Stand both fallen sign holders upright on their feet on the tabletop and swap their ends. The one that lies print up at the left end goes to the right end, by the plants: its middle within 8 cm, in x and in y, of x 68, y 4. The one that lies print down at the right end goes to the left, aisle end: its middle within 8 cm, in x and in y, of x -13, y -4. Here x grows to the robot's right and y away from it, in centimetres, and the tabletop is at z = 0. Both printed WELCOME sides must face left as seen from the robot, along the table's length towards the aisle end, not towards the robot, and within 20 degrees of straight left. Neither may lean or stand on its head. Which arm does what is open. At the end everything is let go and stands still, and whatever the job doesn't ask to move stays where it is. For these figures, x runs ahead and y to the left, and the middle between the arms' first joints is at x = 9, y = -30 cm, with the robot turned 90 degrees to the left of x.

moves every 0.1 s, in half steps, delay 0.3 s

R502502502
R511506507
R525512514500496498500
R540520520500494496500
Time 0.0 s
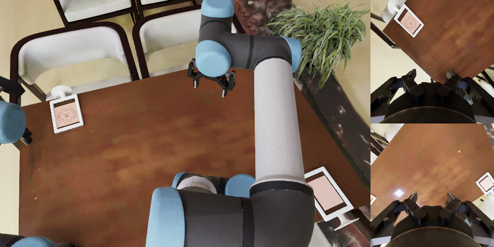C558 R524677388501600496591497458085 L386675345501600498590498457085

R552528525500490496500
R568536526500490496500
R582542530500488496500
R594548527499486494500
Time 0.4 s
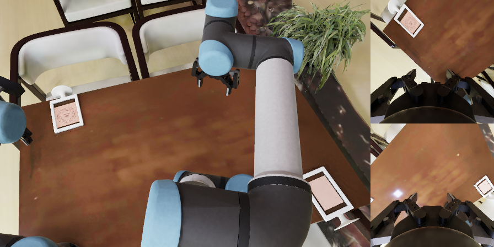C558 R532680393503600497592496462085 L386675345501600498590498457085

R604552526497484492500
R617556519497484492500
R628560510497484492500
R635562499495482491500
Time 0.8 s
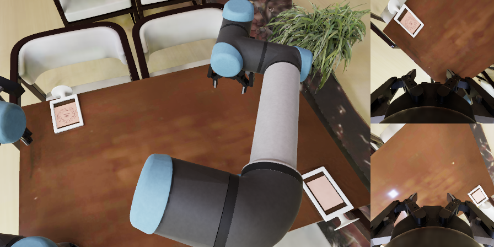C558 R546686398507600498595493469085 L386675345501600498590498457085

R640566487491480489500
R645566475489480489500
R646568461489480491500
R646568447487480493500
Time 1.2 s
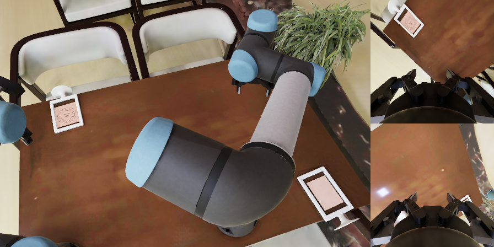C558 R570696399514599497597486480085 L386675345501600498590498457085

R641568433485480493500
R636568418482480494500
R628566403482482494500
R617564392480482498500
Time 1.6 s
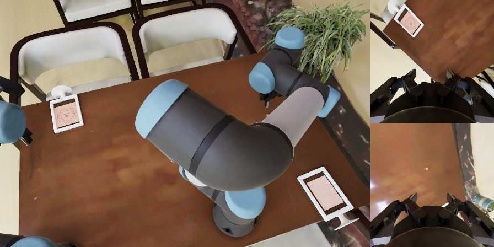C558 R596707391520598492598479494085 L386675345501600498590498457085

R605560383478482498500
R592558376476482502500
R578556371478482502500
R564552369477484506500
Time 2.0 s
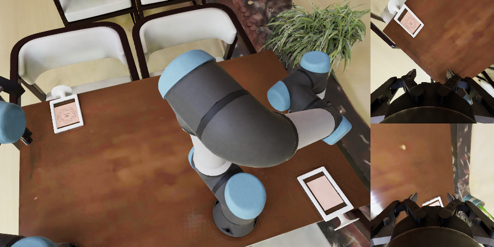C558 R619718373525595483597476508085 L386675345501600498590498457085

R550548370477484506500
R538542371477486508500
R524540374479488508500
R515536381481490510500
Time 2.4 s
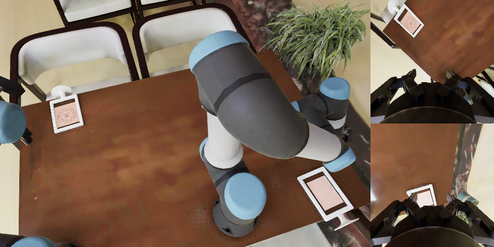C558 R632726351526593473596480521085 L386675345501600498590498457085

R506532390481490512500
R499528401483490512500
R492524411485492513500
R489522423489494511500
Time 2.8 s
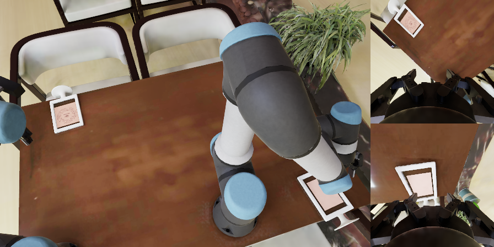C558 R637733327523590462594489531085 L386675345501600498590498457085

R488518435489494509500
R487514449491496507500
R487510463493496507500
R490508477497498506500
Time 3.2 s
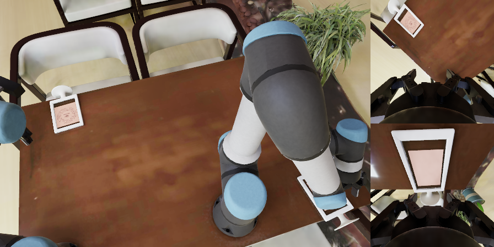C558 R636736314520588457593496536085 L386675345501600498590498457085

R493506491
R492506497
R494504499
R494504499
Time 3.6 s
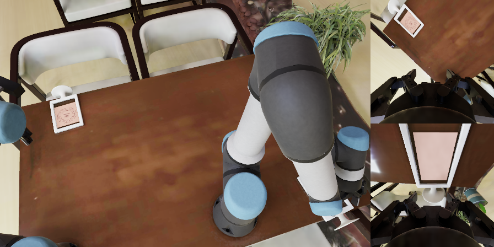C558 R635736310519587455593499537085 L386675345501600498590498457085

R496504500
R496504500
hold
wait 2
R509516491
